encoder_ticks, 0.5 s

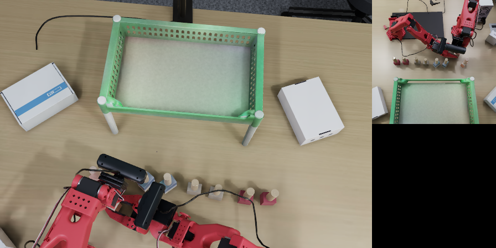R joints -69 48 5 -33 94, 129 150 21, 35 87 -35, 93 -35 4, 20. L joints 17 -31 40 79 -42, 135 147 65, 4 0 -100, -48 88 -2, 16. Camera 4 7 831, 36 1 -93, 6 -100 2
1261,2590,2102,1677,3118,20,2242,1696,2498,2946,1572,16

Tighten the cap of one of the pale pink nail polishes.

1261,2590,2101,1677,3115,0,2239,1704,2493,2948,1374,0
